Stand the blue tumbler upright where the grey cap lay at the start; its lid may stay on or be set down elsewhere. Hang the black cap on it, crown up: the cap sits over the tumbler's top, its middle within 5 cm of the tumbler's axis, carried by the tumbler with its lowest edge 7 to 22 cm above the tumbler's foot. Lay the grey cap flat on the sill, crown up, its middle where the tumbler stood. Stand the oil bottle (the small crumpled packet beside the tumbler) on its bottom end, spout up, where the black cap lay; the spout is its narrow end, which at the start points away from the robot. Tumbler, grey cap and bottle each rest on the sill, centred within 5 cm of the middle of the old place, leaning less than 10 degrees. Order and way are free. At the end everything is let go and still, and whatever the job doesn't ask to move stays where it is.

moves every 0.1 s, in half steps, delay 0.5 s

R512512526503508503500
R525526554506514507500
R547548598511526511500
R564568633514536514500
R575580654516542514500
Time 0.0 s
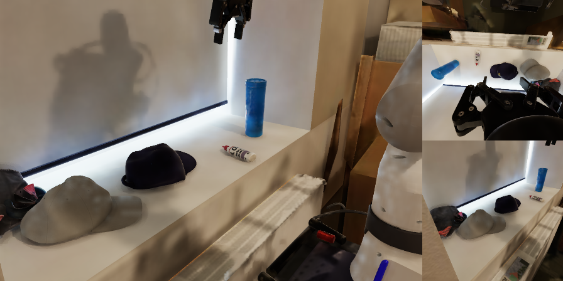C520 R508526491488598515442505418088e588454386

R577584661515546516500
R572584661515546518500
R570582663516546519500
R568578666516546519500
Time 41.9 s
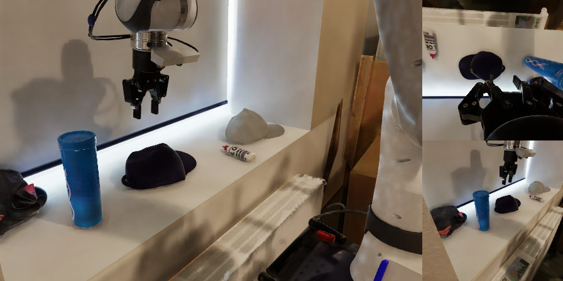C520 R457574487494600501441497420058e541468406

R492502505
R496504505
R498508506
R500510506
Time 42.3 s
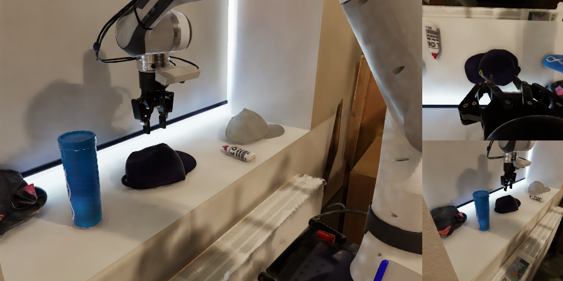C520 R457587498499600500440499420058e532477414

R500512506
R502508507
R502504505
R500498504
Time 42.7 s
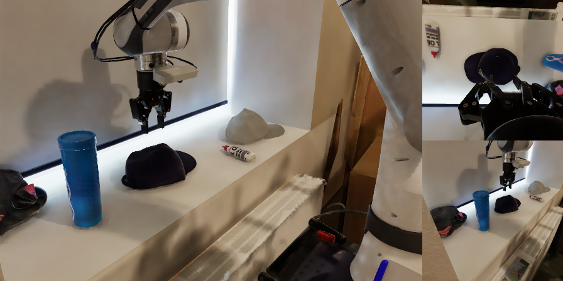C520 R457586497499600499440499420058e531478414

R502496501
R501496498
R501496496
R501498496
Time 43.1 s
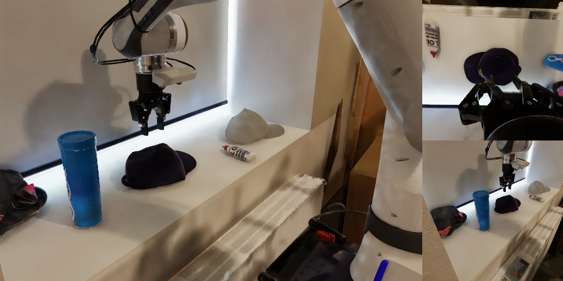C520 R456588498500600500440500420058e530479414

R500498496
R501498496
R501498496
R501498496
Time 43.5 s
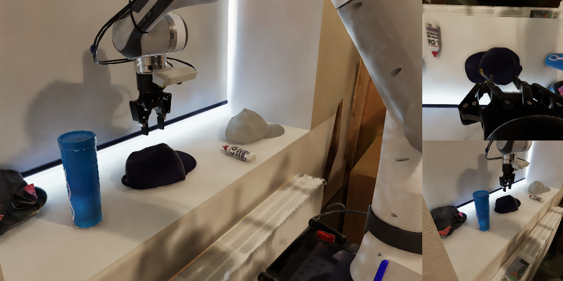C520 R456587499500600500440500420058e530479414

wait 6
R503524497
R503552497
R503578497
R500596500
R495592502
R494580504
R492552505
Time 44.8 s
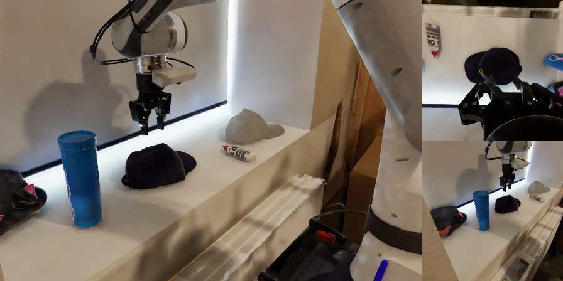C520 R457588498500600499440500420058e529480414

R493530508
R493514508
R491508507
R491508507
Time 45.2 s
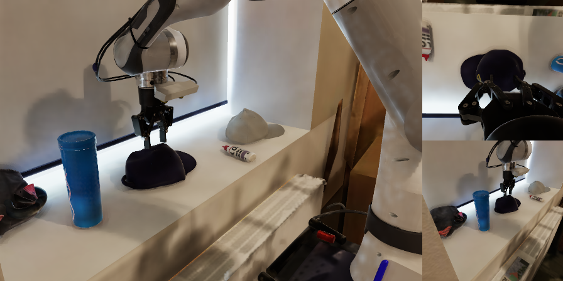C520 R458600497501600499440500420058e527482415

R493508508
R493508506500498504460
R496508505499498502460
R499506502500500500460
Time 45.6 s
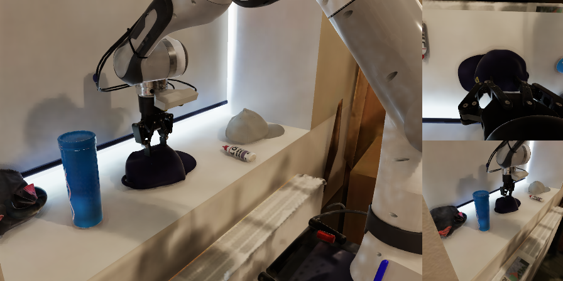C520 R458602497502600500440501420058e525484416

R499504502500500500460
R497504501500500500471
R498504499500500500474
R500504500500500500476
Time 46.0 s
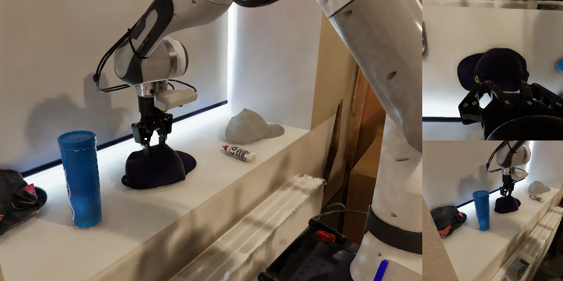C520 R457603498500600500440500420042e526484416

R500504500500500500476
R500504500500500500476
hold
hold
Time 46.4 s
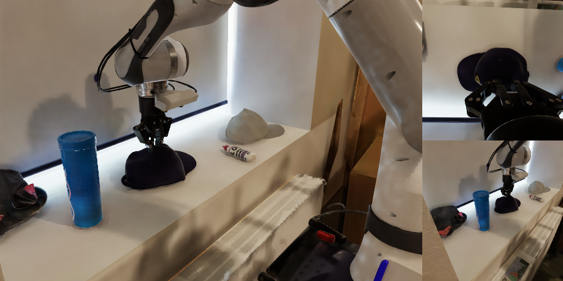C520 R457603498500600500440499420024e526484417

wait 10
R495476492
R490448486
R483398472
R479350458
R480310445
R485290443502502494490
R492288441503504493490
R495296445505504493490
R490310436505506491490
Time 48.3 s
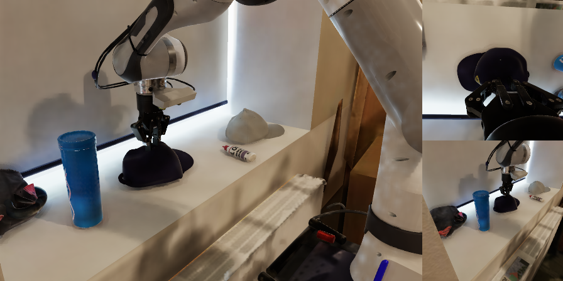C520 R453597496498600499442498419024e528481415

R484324428505506491490
R468348407505506491490
R457366392505506491490
R445402373507506492490
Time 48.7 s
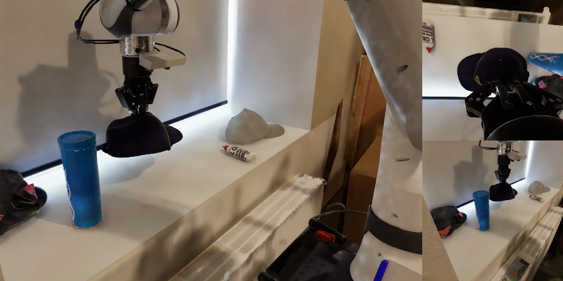C520 R447568487496600498443496418024e534473410

R437428361508506490490
R434466356508506490490
R434492358508506490490
R444540381507506492490
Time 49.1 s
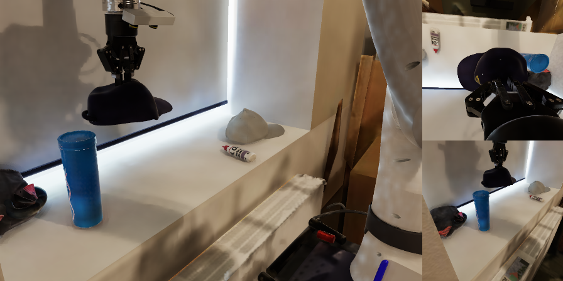C520 R440545474496600497443495418024e538468404

R452580405509506493490
R471606451511506493490
R490622481511506493490
R507598503508506495490
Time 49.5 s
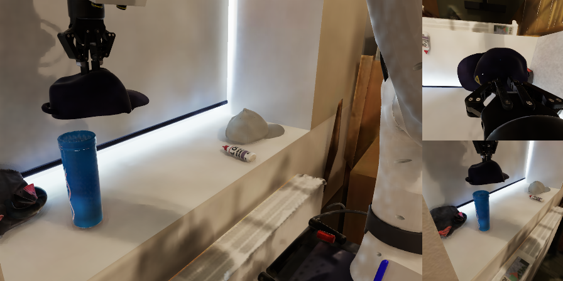C520 R427539449496600496443495418024e536468399

R517566511508506496490
R518530509508506496490
R517508506507506498490
R516494504507506498490
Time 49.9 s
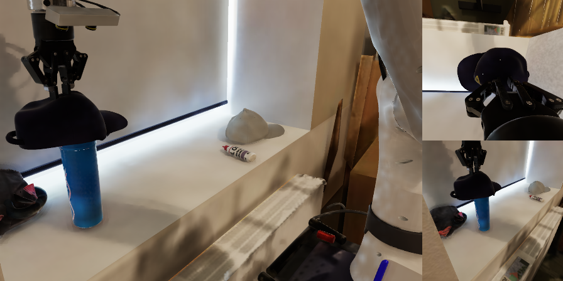C520 R419554435498600496443496418024e532471395

R514490503507506498490
R514488503505506498490
R514488503505504498490
R514488503505504498490
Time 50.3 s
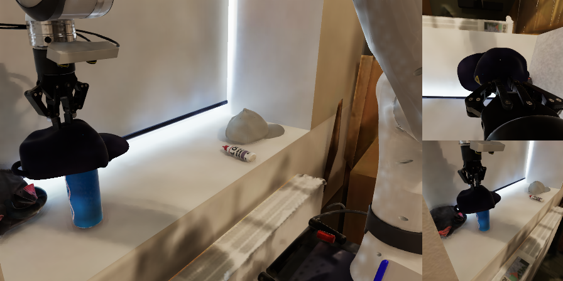C520 R419565436499600497442498418024e529473395

R514488503505504498490
R514498503505504498490
R513510500505504498490
R511510498
R510506497
R507500498
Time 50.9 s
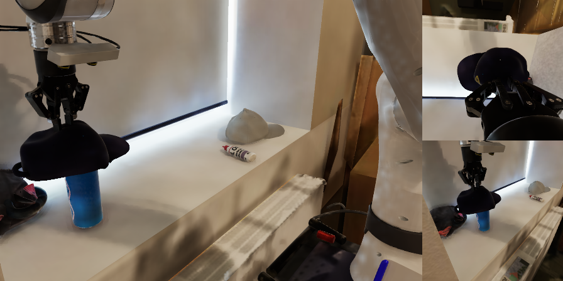C520 R419565437499600498442498419024e529473395

R507500498
R507500498
R507500498
R506500500
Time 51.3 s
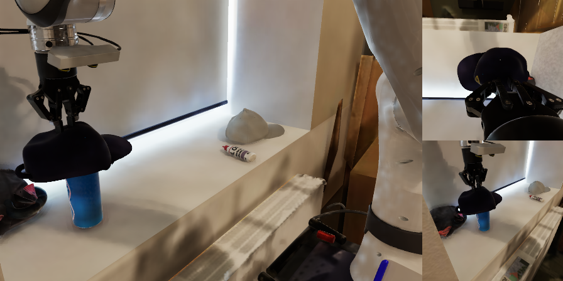C520 R420566437500600499440499420024e529473395

R504500500
hold
hold
hold
